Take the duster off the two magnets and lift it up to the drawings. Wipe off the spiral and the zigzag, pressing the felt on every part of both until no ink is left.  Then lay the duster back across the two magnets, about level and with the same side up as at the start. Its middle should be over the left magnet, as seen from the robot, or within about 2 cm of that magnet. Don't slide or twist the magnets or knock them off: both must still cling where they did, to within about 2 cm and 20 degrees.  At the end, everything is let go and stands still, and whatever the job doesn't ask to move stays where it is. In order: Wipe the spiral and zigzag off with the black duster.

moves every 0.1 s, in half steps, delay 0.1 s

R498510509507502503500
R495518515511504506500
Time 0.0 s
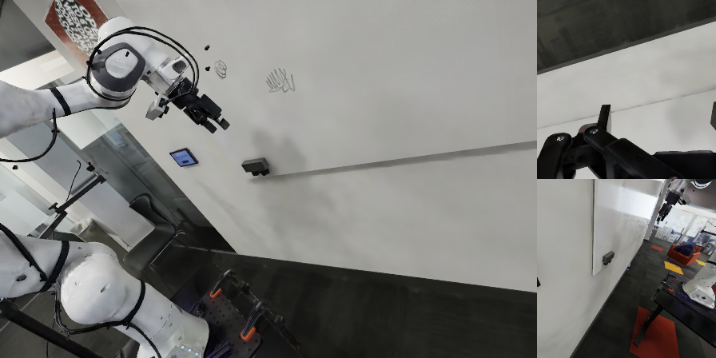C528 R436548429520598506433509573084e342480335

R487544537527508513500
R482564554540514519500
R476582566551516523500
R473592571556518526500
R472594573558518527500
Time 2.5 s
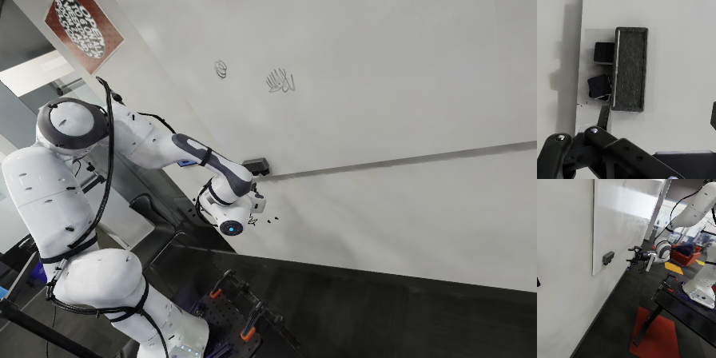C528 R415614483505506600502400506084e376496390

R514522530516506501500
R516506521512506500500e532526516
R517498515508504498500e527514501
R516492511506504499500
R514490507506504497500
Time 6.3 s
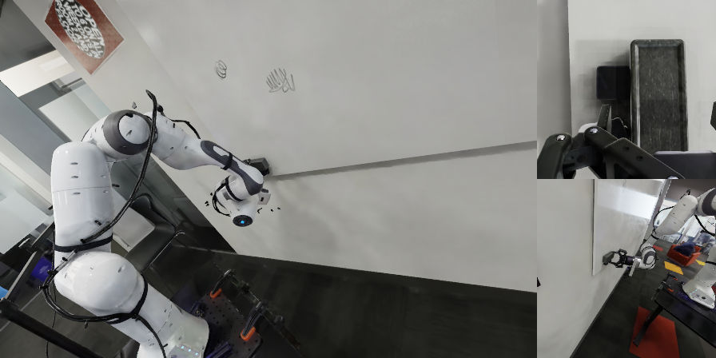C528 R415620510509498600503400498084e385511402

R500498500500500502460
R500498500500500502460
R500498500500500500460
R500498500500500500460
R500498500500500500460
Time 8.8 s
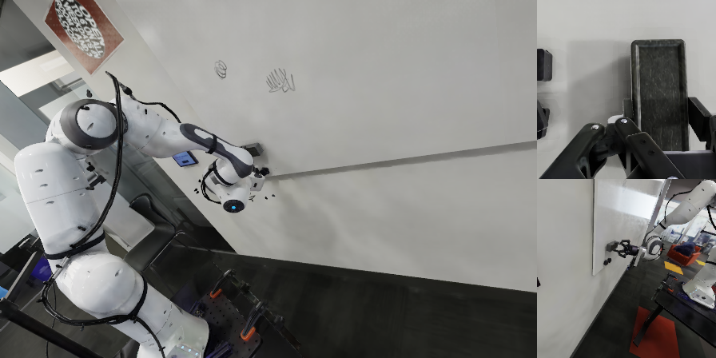C528 R420596505508498600503400497048e381496387

R539324437
R539326439
R541330441
R538344444
R535356448
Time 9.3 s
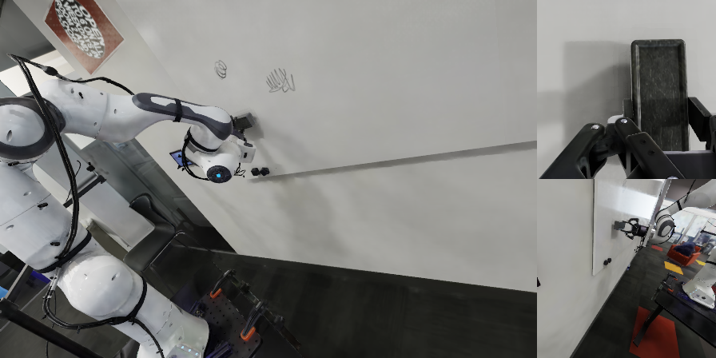C528 R431562497509498600503400498048e370483366

R527384460
R522404469
R515434483
R510458490
R506478497
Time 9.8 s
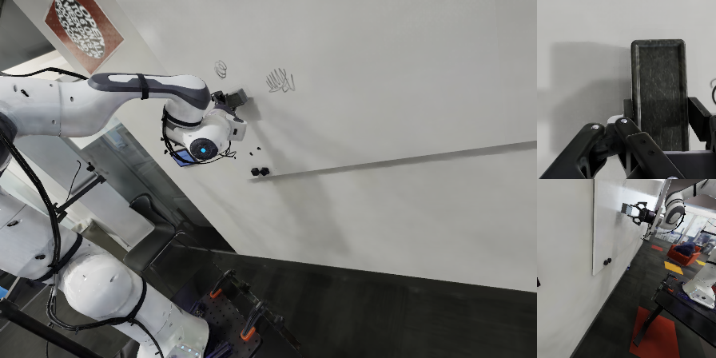C528 R437541490509498600502400498048e362479353

R502492502
hold
R499502504
R499502504
R499502504
R499500504
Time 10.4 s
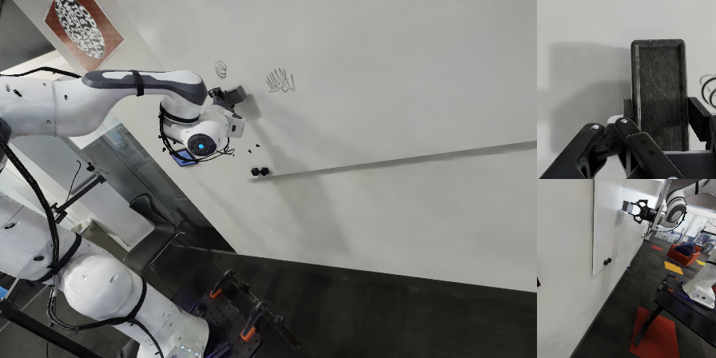C528 R437539489509498600503400498048e362479352

R501500504
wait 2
R501502504
R501502504
R504492507
R505480513
R509454525
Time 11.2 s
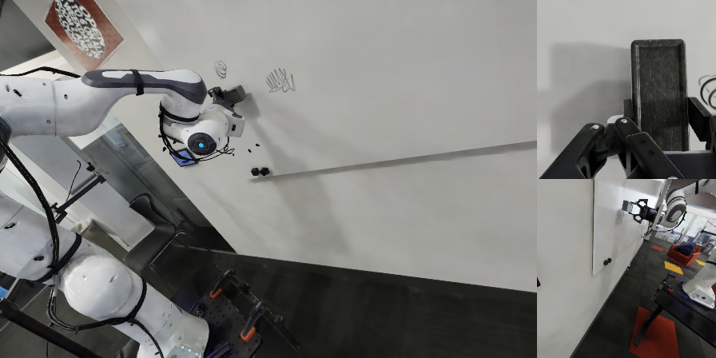C528 R437538489509498600503400498048e362479352

R513436534
R512430540
R511432545
R509444543
R508454541
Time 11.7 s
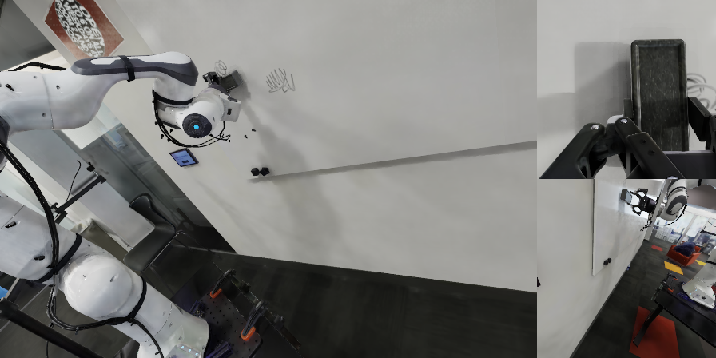C528 R440525494508497600503400496048e361479352

R507460535
R505462527
R505450526
R505438526
R503424528
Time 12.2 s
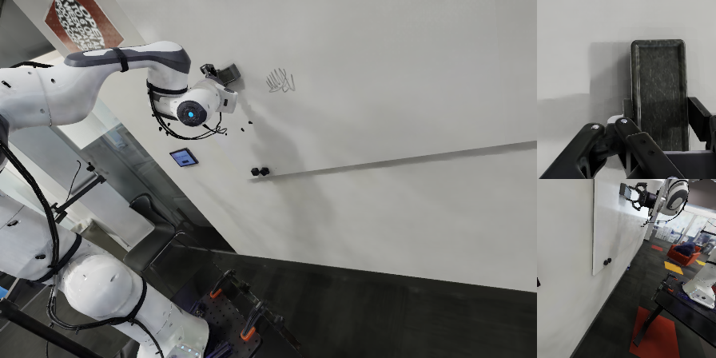C528 R440521496508500600504400500048e361479352

R503412528
R505402527506502499490
R505396527508502498490
R523404516508502500490
R544414506508502500490
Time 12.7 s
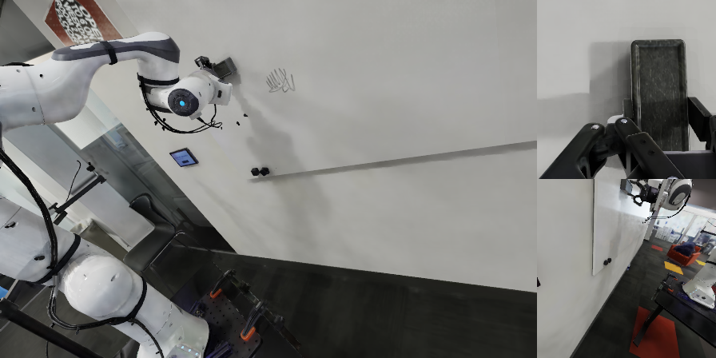C528 R440515496508502600503400502048e360479351

R575456487508502500490
R604494471508504500490
R628524456508504500490
R641556450
R639576450
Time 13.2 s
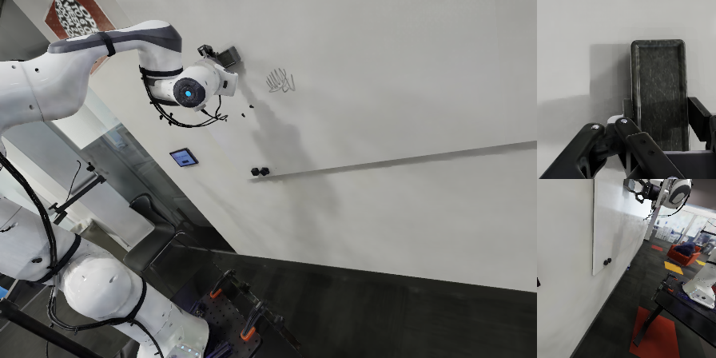C528 R450511490507499600503400498048e362479351

R632586454
R628590456
R624590457
R615590463
R608590467
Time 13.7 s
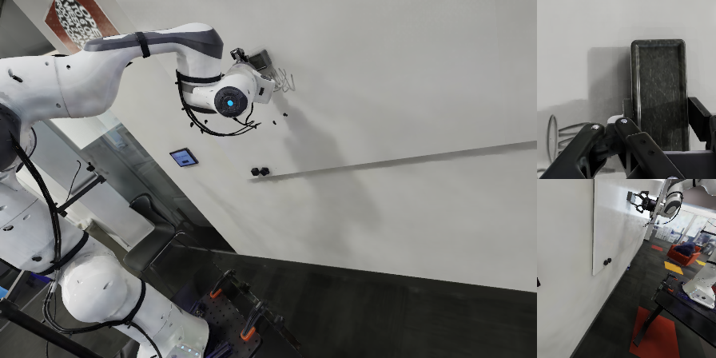C528 R474526477509498600506400498048e373481357

R578588485499500494490
R555584497499500494490
R531574510499500494490
R516568519499500494490
R509564523501502494490
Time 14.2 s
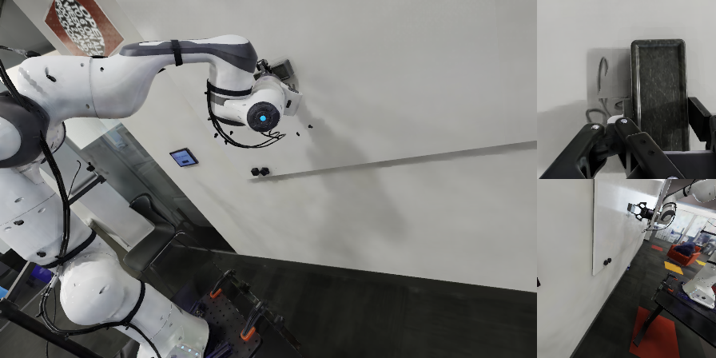C528 R482538472508499600506400498048e381484361

R503562526
R501566526
R498572529
R496578529
R494578532
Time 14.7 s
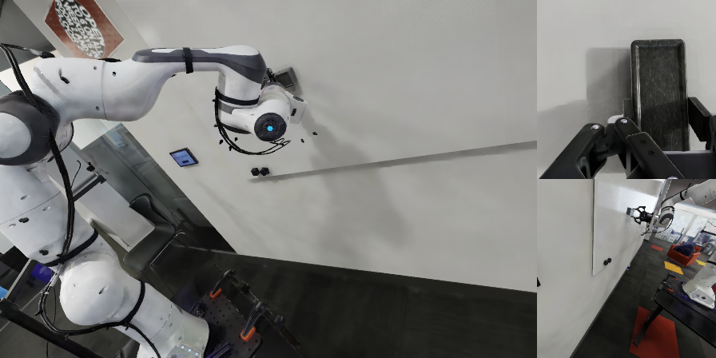C528 R482545472508499600505400498048e383486363

R492578532
R492574534
R484578532
R475582529
R449588522
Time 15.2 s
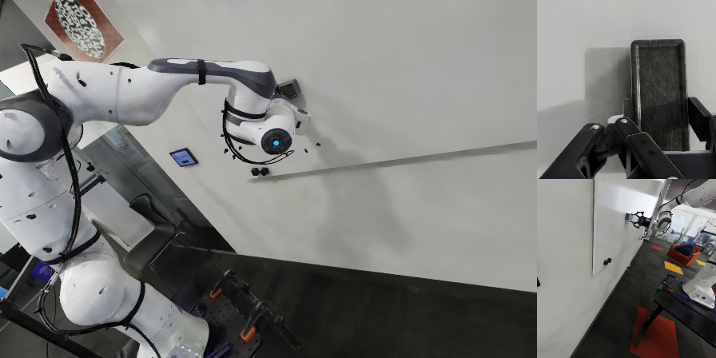C528 R481555473508499600505400498048e386488366

R427590512
R419578504
R422558489505504495490
R442532483507504495490
R456514482507504493490
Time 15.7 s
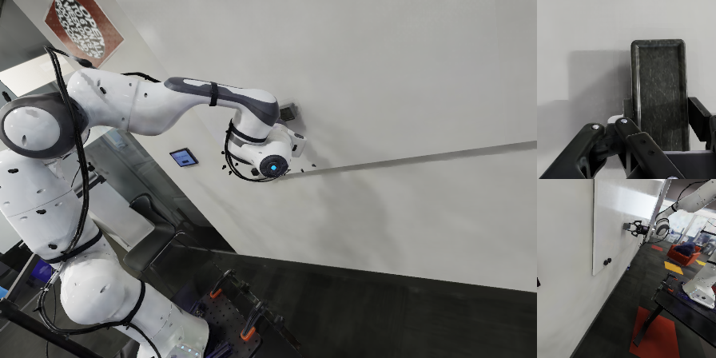C528 R470571475506501600506400501048e387489369

R469500486507504493490
R475490489507506493490
R482484491507506495490
R484482493507506495490
R484482493507506495490
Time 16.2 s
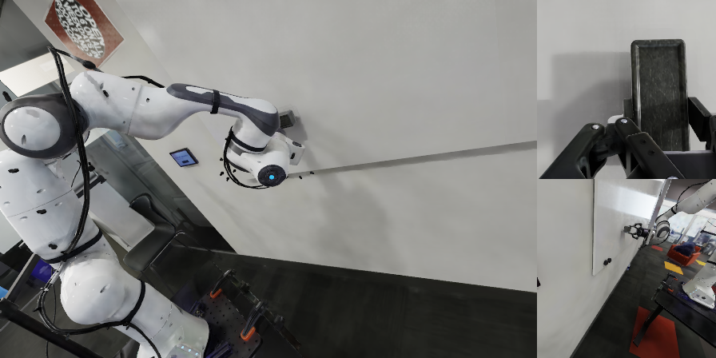C528 R467575474506501600506400501048e387489369

R484482493507506493490
R484482493507506493490
R486484493505504495490
R489488494
R495492495
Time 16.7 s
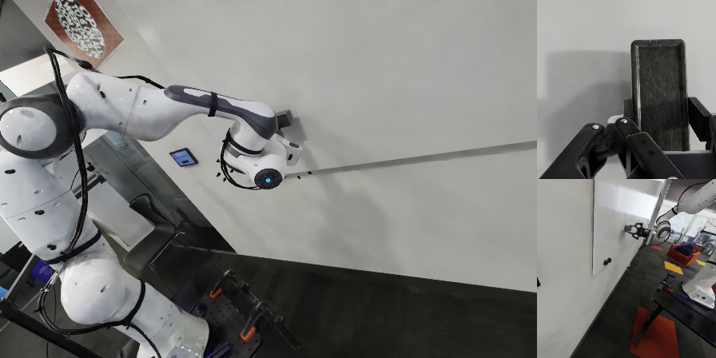C528 R465573473508499600504400498048e386488368

R500496498
hold
R502502502
R502504502
R502504502
R493510507
R485516515
R458536533
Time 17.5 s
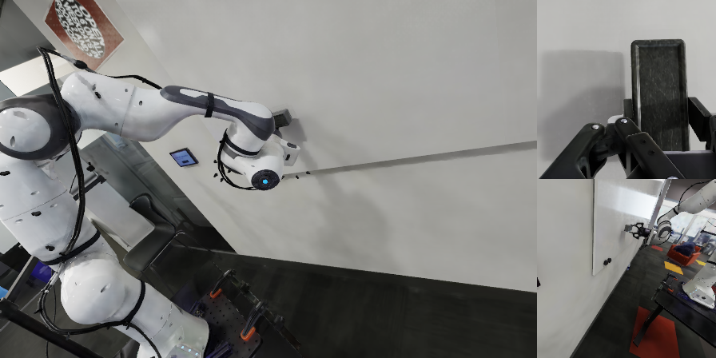C528 R464572473509498600503400497048e385488367

R434554548
R405576566
R389592577
R380600585
R380604585
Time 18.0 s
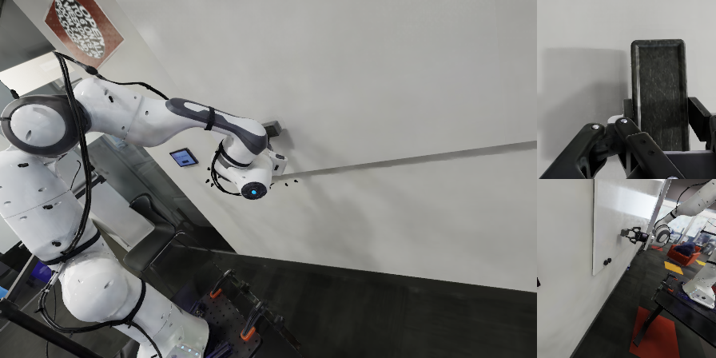C528 R448581483509497600504400496048e383489372

R382602584
R384602584
R388598583
R390598585
R410594579
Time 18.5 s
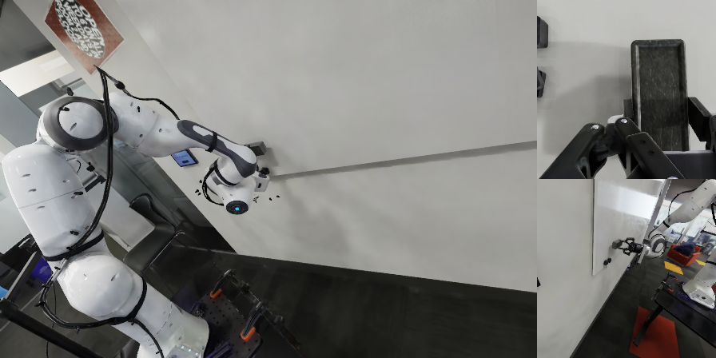C528 R423598498509498600504400498048e383495384

R429592575
R459586563e539570562
R482584554e547572554
R503572544
R515560536
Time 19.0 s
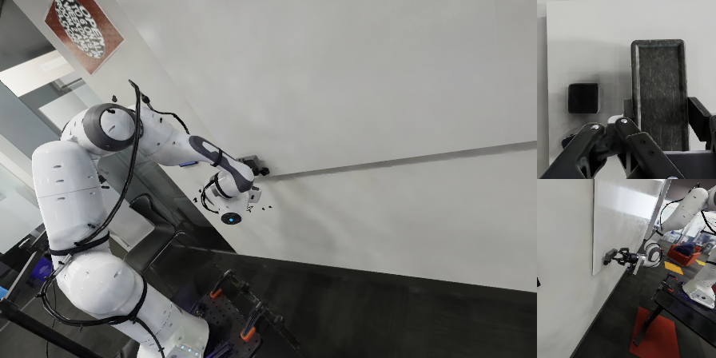C528 R409612507508499600503400499048e385503394

R518544531
R516532531
R514522528e538532505
R511516526e539528501
R510514520
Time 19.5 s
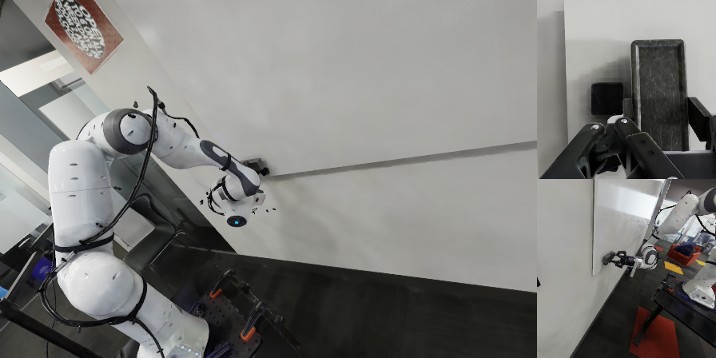C528 R410618510509498600503400498048e389509398

R509516517
R505516515
R503516514
R501516514
R502514512
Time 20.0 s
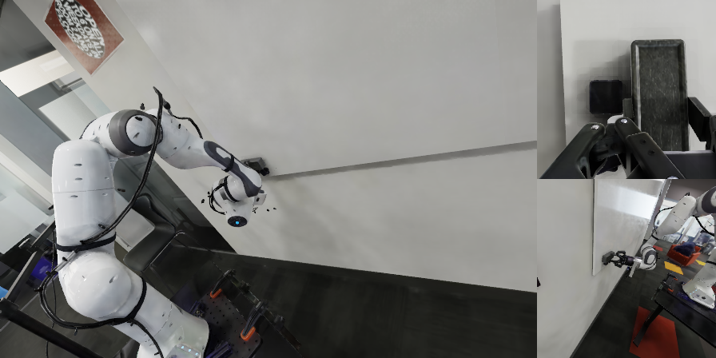C528 R411618511510497599503400497048e392511397

R502512510
R503508506
R503502506
R503498506
R503498504
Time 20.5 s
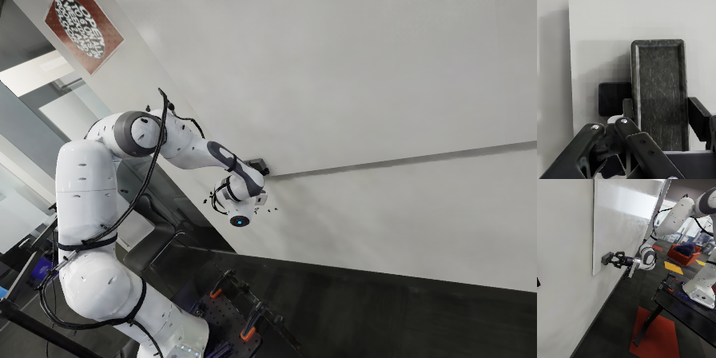C528 R411620512508498600504400498048e393512398

R503498504
R503498504500500500536
R503498504500500500536
R503498504500500500536
R502498502500500500528
R500500498500500500519
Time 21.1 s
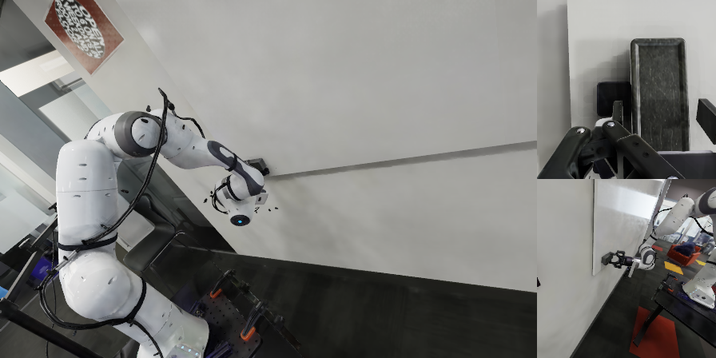C528 R412619513508498600503400498068e393512398

R497500496498500500511
R497502494
R497500494
R497498494
R497498494
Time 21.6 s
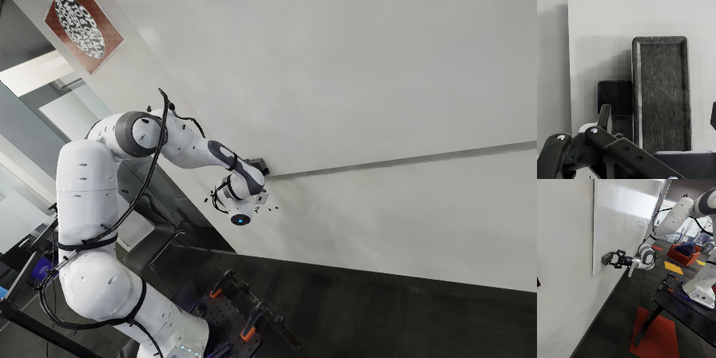C528 R412620513508498600503400498083e393512398

R497498494
R495498495
R497498494
R497496496
R495494487
R494494479
R495490462
R496486448
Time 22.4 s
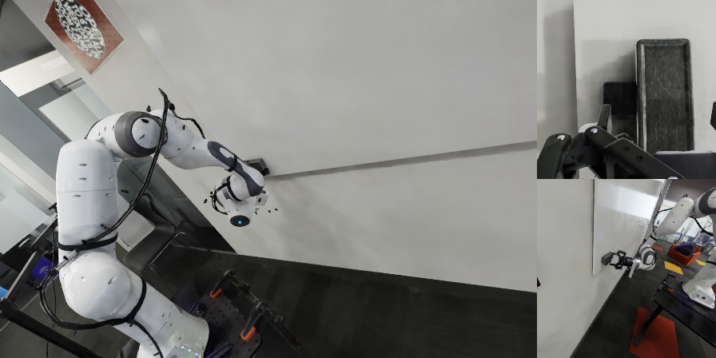C528 R411621512508500600504400499083e393512397

R497478421e514468457
R496472399e516460446
R498468394
R496466399506500497500
R493466424506500497500
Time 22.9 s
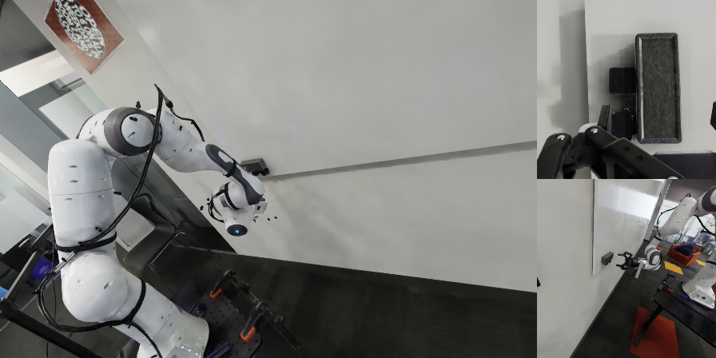C528 R411621496509501600505400500083e395507392

R490468447506500497500
R492472469506500497500
R494476481506500497500
R498478488506498497500
R500480492506500497500e507494486
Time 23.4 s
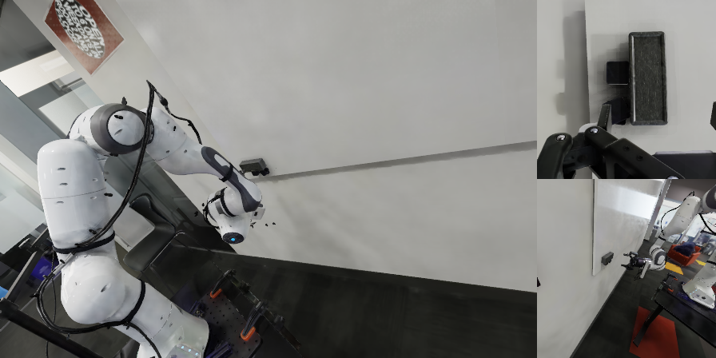C528 R409619490509501600505400500083e395504388

R503480493506500497500e509496486
R503480495506500497500
R501482496506500497500
R502484498
R500490498
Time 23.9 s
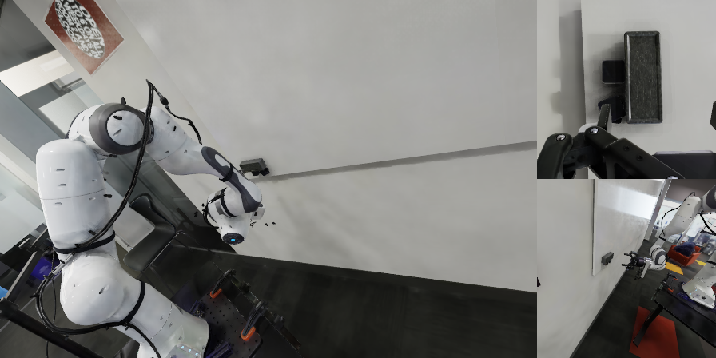C528 R410618489509499600504400499083e396504387

R498494500
hold
hold
hold
hold
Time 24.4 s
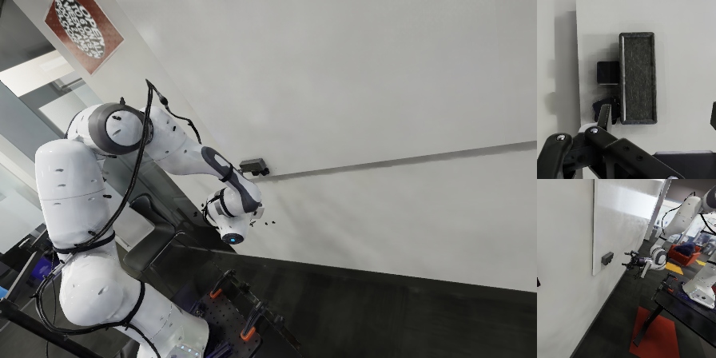C528 R409617489509498600503400498083e396504386

hold
hold
hold
hold
hold
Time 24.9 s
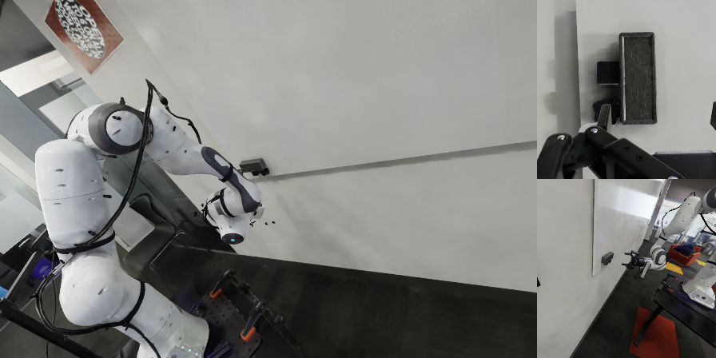C528 R409617489509498600503400498083e396504386

hold
hold
hold
hold
hold
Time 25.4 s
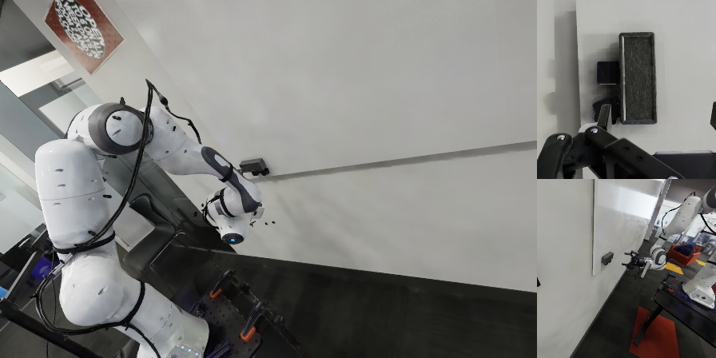C528 R409617489509498600503400498083e396504386

done
